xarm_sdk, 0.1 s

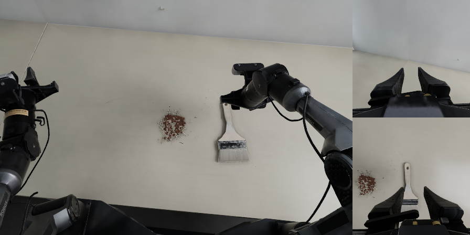R 363 -160 118, 24 3 -97, 14 -99 0, 50. L 304 429 279, 91 38 -16, 39 -92 1, 35. Camera -24 17 790, 43 3 -90, 9 -100 1
right.set_servo_cartesian([363.0, -159.8, 117.6, 180.0, -13.9, 8.3])
right.set_gripper_position(423)
left.set_servo_cartesian([303.6, 428.9, 278.5, 175.0, -80.9, 27.8])
left.set_gripper_position(302)

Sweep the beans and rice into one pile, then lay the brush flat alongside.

finish()
